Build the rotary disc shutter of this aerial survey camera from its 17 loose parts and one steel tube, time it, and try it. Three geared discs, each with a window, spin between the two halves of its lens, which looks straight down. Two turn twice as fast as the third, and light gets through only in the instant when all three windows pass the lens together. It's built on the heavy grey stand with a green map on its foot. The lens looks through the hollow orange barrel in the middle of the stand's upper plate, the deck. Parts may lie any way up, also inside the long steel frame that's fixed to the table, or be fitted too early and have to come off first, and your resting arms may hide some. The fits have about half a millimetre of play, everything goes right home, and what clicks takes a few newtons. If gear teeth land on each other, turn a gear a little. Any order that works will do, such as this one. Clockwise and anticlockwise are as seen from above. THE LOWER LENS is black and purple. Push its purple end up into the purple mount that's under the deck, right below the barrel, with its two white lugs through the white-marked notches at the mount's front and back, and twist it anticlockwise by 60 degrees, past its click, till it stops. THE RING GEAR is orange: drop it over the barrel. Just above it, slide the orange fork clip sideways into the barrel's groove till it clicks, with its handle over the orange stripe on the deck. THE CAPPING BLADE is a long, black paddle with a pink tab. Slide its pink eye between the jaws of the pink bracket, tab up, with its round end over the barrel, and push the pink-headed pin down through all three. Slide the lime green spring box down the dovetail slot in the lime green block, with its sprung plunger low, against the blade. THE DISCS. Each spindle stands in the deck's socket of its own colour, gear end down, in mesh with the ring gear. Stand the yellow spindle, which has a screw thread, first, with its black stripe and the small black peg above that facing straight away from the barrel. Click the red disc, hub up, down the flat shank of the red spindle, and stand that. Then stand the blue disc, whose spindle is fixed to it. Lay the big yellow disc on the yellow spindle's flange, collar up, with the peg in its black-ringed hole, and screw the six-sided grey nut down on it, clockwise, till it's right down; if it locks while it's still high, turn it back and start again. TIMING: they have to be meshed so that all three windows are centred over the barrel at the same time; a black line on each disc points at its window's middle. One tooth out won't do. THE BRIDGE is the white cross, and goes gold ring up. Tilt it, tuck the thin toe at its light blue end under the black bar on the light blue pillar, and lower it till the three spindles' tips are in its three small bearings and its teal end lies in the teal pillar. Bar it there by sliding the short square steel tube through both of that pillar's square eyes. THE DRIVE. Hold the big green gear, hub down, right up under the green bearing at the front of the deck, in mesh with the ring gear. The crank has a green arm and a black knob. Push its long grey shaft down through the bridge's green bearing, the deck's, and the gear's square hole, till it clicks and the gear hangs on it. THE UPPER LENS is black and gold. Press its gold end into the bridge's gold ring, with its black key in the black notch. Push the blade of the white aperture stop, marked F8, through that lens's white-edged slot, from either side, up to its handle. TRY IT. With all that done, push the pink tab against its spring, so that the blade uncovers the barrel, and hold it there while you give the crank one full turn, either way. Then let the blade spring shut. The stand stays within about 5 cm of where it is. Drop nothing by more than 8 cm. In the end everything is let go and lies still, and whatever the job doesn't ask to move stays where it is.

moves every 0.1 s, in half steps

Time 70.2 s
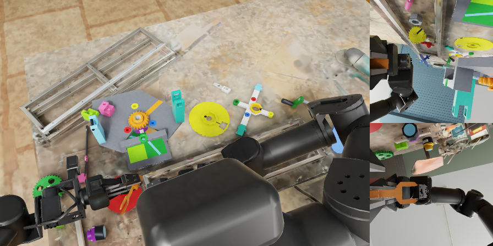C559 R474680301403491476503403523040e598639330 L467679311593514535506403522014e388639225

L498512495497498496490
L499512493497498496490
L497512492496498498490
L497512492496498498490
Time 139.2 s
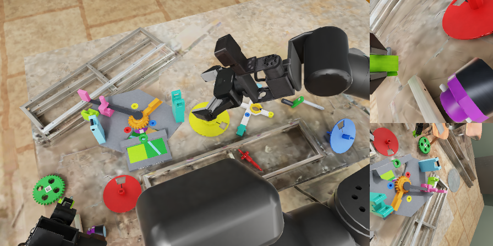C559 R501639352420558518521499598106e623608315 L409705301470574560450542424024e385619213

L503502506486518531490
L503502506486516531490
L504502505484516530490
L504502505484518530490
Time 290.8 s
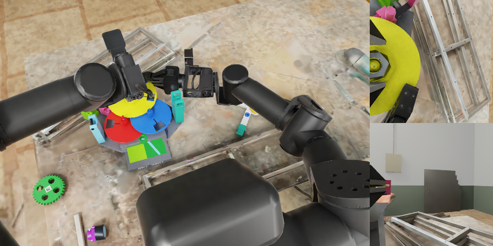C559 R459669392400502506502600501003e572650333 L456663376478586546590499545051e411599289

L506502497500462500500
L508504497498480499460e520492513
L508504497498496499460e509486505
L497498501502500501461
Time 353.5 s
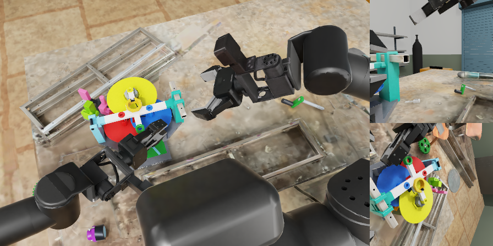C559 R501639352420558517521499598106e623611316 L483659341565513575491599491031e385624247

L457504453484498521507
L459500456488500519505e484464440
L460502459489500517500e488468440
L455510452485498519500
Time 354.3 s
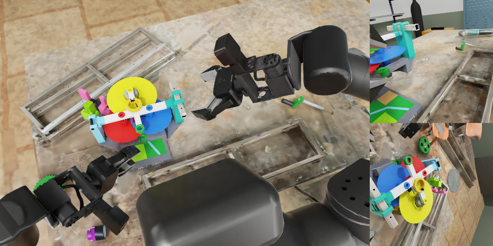C559 R501639352420558517521499598106e623611316 L464665322556546569463588471042e383616219

L473506470492500512500
L471508474493498510500
L459518458489498517500
L451518452488498519500
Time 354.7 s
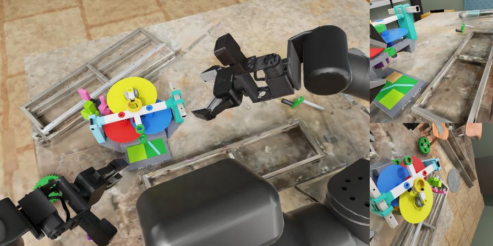C559 R501639352420558517521499598106e623611316 L456668314550557565455581463043e385616209

L470508471494500511500
L469510473494500511507
L458520460489498517507
L449522455487496520505
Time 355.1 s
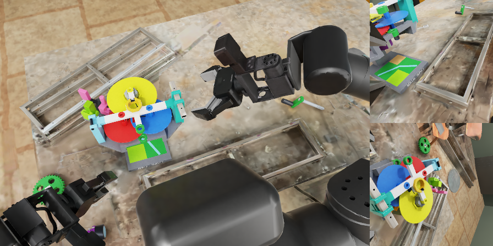C559 R501639352420558517521499598106e623611316 L448672306543566561447573457049e389616200

L469512473492498512500
L472514472493500510500
L459524458489500517500
L448528453488498519500e525510457
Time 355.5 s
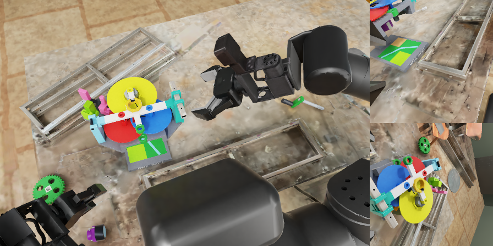C559 R501639352420558517521499598106e623611316 L441676298535575556440564452050e392616193

L469516473493498510500e517512473
L468516474492498512506
L459526461489498517506
L451530455488498519500
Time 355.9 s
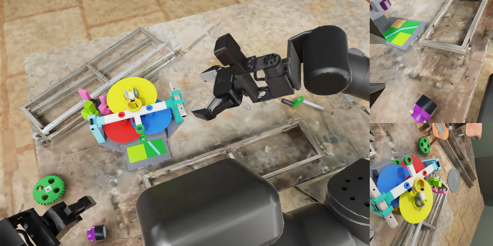C559 R501639352420558517521499598106e623611316 L433680291527582551434554448055e396617187

L470518471492498512500
L467520472492498512500
L458530460486498518500
L450534454485498519500
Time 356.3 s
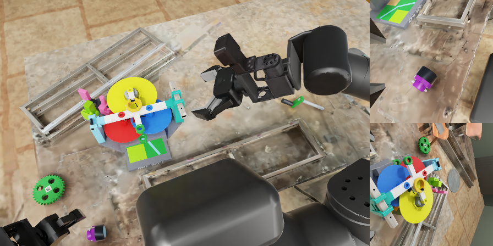C559 R501639352420558517521499598106e623611316 L427685285519587545430544444055e398616184

L472518472492498512500
L470520471491498513505
L461530462486498518505
L458536456485498519500
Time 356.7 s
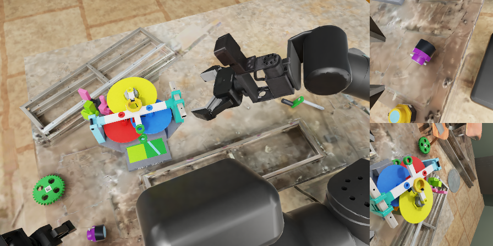C559 R501639352420558517521499598106e623611316 L418691277506592538426529439059e400615181

L456538455484498521500
L462536456484498519500
L469530464485498515500
L479520476490500511500
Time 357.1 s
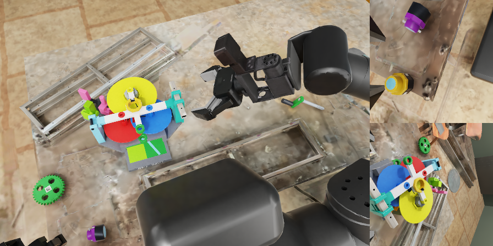C559 R501639352420558517521499598106e623611316 L411697270494596528424514437060e401615181

L482518482493500510500e503508499
L482518482493498510500e501508498
L488516485494498508500
L489514487494500508500
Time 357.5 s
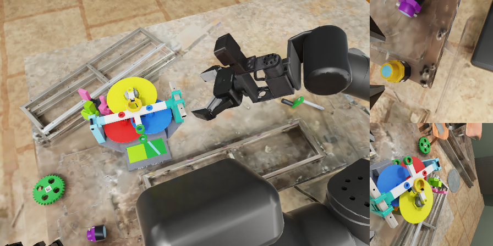C559 R501639352420558517521499598106e623611316 L408701267487596524424506436060e401615181

L490512488495500506500
L489510490496498507500
L489510490496498507500
L494510490495500504500
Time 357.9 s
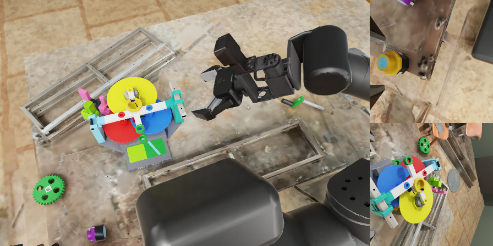C559 R501639352420558517521499598106e623611316 L406703265483596521424501435060e400615181

L496508491495500504500
L497504494
hold
hold
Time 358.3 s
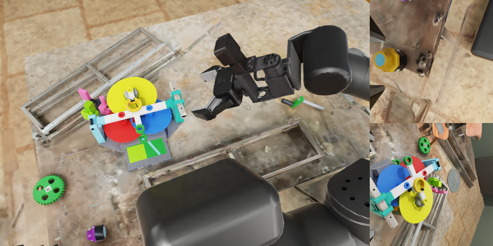C559 R501639352420558517521499598106e623611316 L405703264482596519424499435060e400615182

hold
L498518508
L499532515
L502526510
L500522504
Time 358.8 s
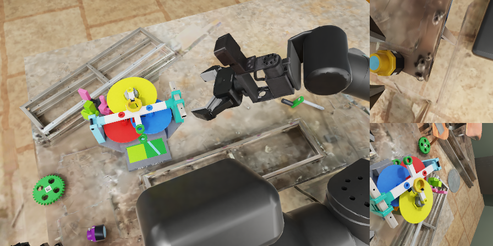C559 R501639352420558517521499598106e623611316 L405708266481596519424498435060e397616185

L497522505501500498500
L496518503
L496516503
L496516503
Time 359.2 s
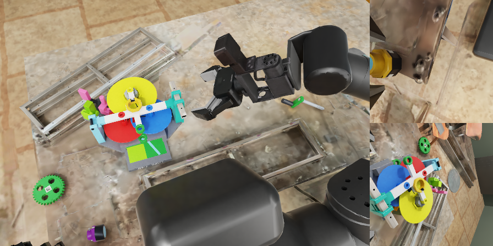C559 R501639352420558517521499598106e623611316 L404712267482596520424499435060e396617188

L497516501
L497514501
L499510502
L499508502
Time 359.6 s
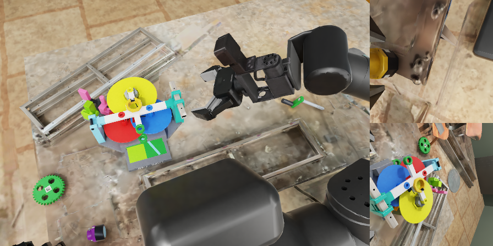C559 R501639352420558517521499598106e623611316 L404714267482596520424499435060e395617189

L499508502
L497506501500500500460
L498502499500500500460
L500502500500500500460
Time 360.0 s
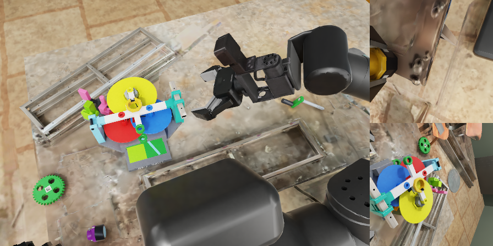C559 R501639352420558517521499598106e623611316 L404715267482596520424499435040e394617190

L500500500500500500462
L500500500500500500462
L500500500500500500462
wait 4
R497496489494490511491 L500476500
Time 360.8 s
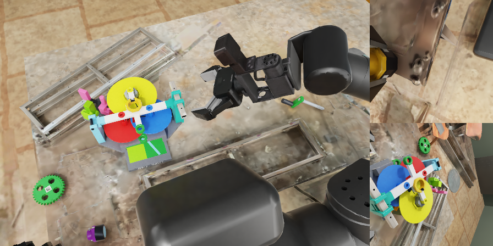C559 R500638351419556515519500598105e623611315 L404714267482596519424499435040e394617189

R492490480489482521491 L500450500
R495506475485480524483 L520448522510500485490
R492518471484480526487 L541458539517498473490
R492534464483480525482 L546464542518498469490
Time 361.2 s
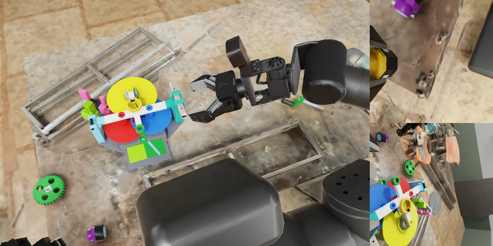C559 R498638345408540497502511599086e626612311 L410706271496597525425514435040e397617186

R492542460482480522488 L546464542518498469490
R491548457482478522483 L545464539517498468490
R488550458483478525488 L547464540519498467490
R487554460483480525487 L545464539518498469490
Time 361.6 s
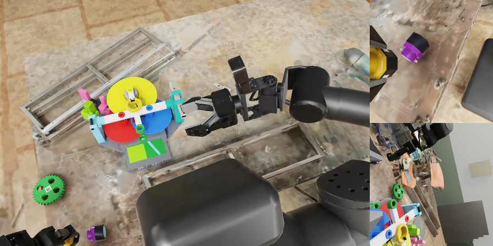C559 R495645336405521478482520596067e624618312 L421698279518591538433540438040e397617185

R490554463483480525492 L548466538517498468490
R492552469483478525495 L550466539517498468490
R493550474484478523500 L548466538517498468490
R496532487489488512500 L548466538517498466490
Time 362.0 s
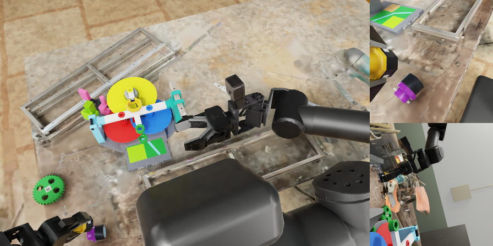C559 R493654330407502462464525590061e620629315 L431691287539578549446562443040e396618187

R498516499 L548468538517498466490
L550468539517498468490
L550466539515498467490
L550466537516500465490
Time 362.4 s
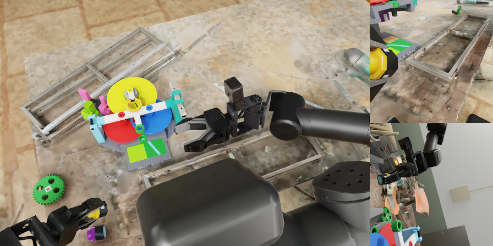C559 R493655330408501462463526589061e619631316 L442684295556559558465580452040e394619191

L549466537517498468490e485512528
L549468537517498468490e483510532
L552464538517498466490
L550466537515500467490
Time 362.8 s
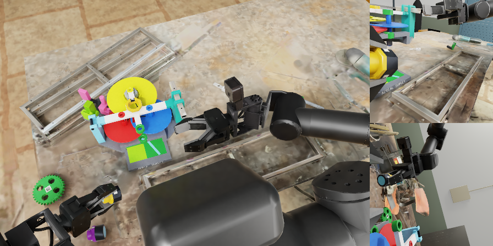C559 R493655330408501462463526589061e619631315 L453677303566536566487592463040e390620199

L551468536515500467490
L550470535515500467490
L552470534515500467490
L552472534515500467490
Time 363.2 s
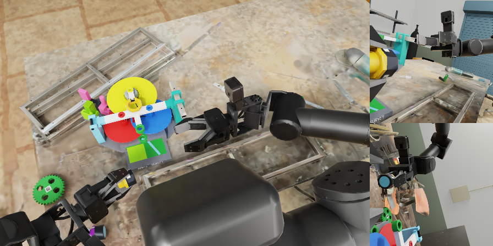C559 R493655330408501462463526589061e619631315 L463669311571509569511596475040e384618216

L553472532515500467490
L551472531514500469490
L553472532514500469490
L533484519509500482490
